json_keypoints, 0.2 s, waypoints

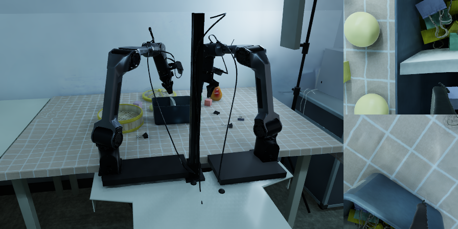R 372 -152 141, 12 0 -99, -83 -55 -10, 51. L 392 23 162, 23 -28 -93, -97 3 -25, 31. Camera -801 186 565, 90 -13 -41, -14 -99 0
{"right": {"points": [357.5, -151.6, 260.1, 401.8, -132.5, 144.6, 342.8, -171.9, 137.4]}, "left": {"points": [363.9, 56.8, 273.5, 367.5, 23.9, 155.4, 416.7, 22.6, 168.2]}}

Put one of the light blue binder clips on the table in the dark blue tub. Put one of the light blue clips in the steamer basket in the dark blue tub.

{"right": {"points": [353.0, -188.7, 261.2, 392.3, -165.3, 144.6, 338.9, -213.8, 139.3]}, "left": {"points": [363.3, 18.4, 266.5, 370.6, -13.0, 149.1, 409.7, -13.9, 158.7]}}
